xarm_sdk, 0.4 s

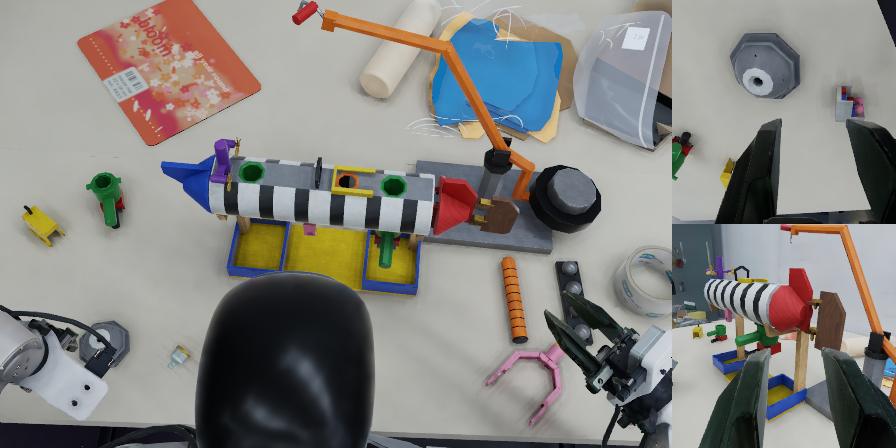R 207 -256 190, 68 70 21, 72 -70 1, 27. L 173 305 79, 28 5 -96, -79 58 -20, 36. Camera -101 -28 893, 50 1 -87, 3 -100 0
right.set_servo_cartesian([206.7, -256.1, 190.1, 1.7, -78.0, -136.0])
right.set_gripper_position(278)
left.set_servo_cartesian([172.8, 304.9, 78.8, -168.1, 11.4, -123.7])
left.set_gripper_position(370)

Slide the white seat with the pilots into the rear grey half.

right.set_servo_cartesian([206.7, -256.1, 190.1, 1.5, -78.0, -135.9])
right.set_gripper_position(286)
left.set_servo_cartesian([166.0, 315.4, 69.4, -175.9, 15.0, -120.7])
left.set_gripper_position(365)
